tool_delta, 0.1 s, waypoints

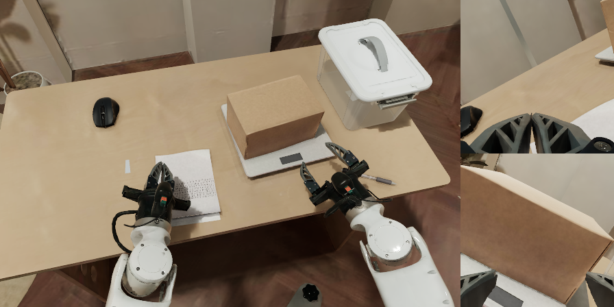R 205 686 443, -43 13 89, 79 -42 44, 74. L -164 695 415, -1 18 98, 91 40 -7, 0. Camera 791, 0 84 55, 100 0 0

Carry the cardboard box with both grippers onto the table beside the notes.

R480552498515500467498 L524542534489498531500
